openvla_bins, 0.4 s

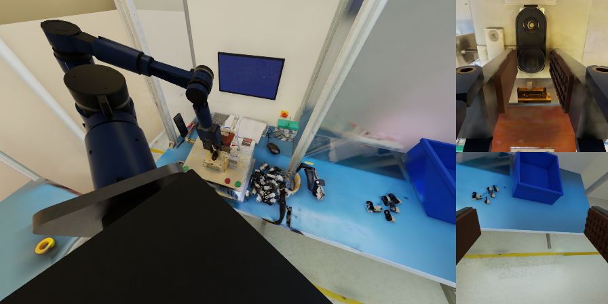R 615 151 -69, 54 1 84, 84 2 -54, 75. L -60 -5 729, 9 49 87, -94 -25 23, 27. Base. Head 45 47. Camera 753, 0 -68 -73

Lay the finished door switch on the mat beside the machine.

128 128 128 128 128 128 255 129 129 130 128 128 128 97 128 128 128 128 128
